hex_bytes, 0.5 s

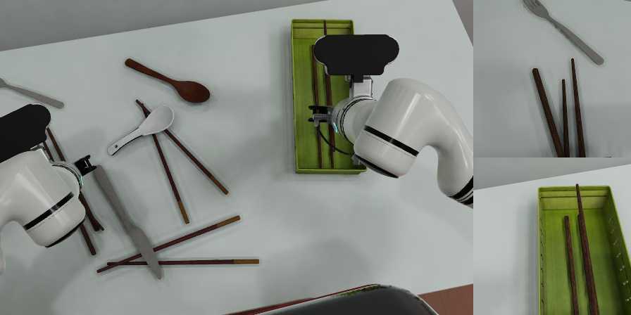R 154 701 368, 1 86 51, 100 0 -1, 6. L -273 741 281, -26 86 43, 86 0 51, 22. Camera 781, 0 92 38, 100 0 0

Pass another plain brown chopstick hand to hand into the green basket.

6EE7FF9D8800800800FFF824803952800800800A7F
